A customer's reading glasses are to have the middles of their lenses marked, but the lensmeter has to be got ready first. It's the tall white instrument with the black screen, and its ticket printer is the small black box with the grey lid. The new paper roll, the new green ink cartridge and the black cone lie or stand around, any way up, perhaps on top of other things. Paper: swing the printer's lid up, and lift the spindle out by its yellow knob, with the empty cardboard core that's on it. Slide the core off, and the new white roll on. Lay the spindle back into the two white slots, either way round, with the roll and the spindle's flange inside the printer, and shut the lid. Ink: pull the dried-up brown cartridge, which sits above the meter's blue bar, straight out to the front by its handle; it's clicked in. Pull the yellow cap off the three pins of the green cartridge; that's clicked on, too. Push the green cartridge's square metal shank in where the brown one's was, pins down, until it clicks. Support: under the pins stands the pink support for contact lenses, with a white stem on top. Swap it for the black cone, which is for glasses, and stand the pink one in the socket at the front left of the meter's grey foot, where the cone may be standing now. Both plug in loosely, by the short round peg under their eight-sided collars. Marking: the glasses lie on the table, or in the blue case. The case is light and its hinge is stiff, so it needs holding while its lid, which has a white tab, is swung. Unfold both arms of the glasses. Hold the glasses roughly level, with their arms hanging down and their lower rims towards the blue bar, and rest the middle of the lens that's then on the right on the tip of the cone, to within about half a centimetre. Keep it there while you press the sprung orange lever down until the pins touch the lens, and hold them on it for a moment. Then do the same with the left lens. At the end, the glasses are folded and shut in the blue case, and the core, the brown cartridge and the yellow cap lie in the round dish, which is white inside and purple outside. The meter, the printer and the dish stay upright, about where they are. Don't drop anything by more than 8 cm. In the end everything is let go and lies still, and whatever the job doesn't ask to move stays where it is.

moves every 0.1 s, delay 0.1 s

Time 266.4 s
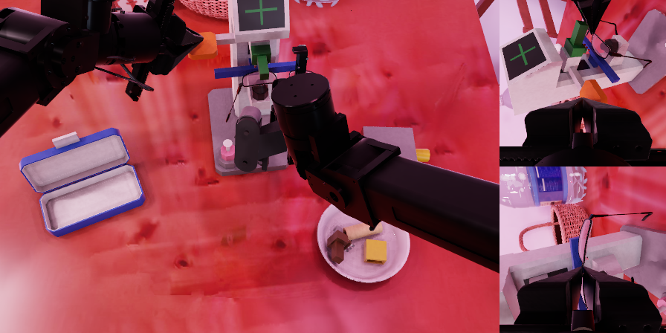C562 R513635358484539591498592461002 L486620363562556555459583463000

R501504500 L500514500
R501504500 L500516499
R501504500 L499516498
R501503500 L499515498
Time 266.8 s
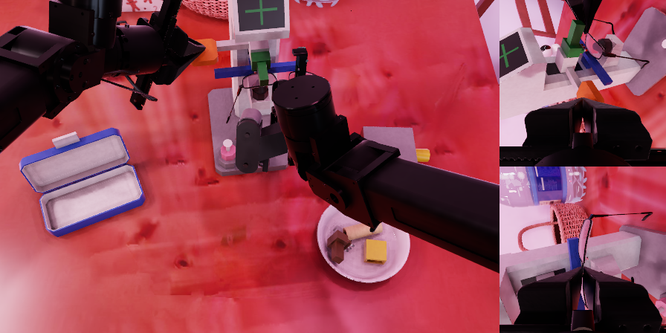C562 R513636359484539591498592461002 L487623363563554556459584464000

R500502499 L499514498
L499515498
R501502499 L499516498
R501502499 L499517498497500501500
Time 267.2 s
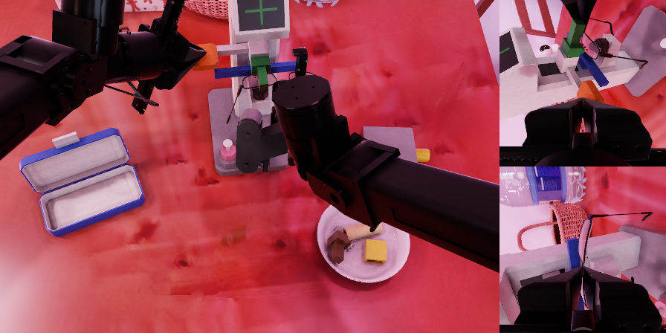C562 R513636359483539591498592461002 L487625363563553557460585465000

L498518497497500501500
L498515497497499501500
L498513497496499501500
L497512497496499502500
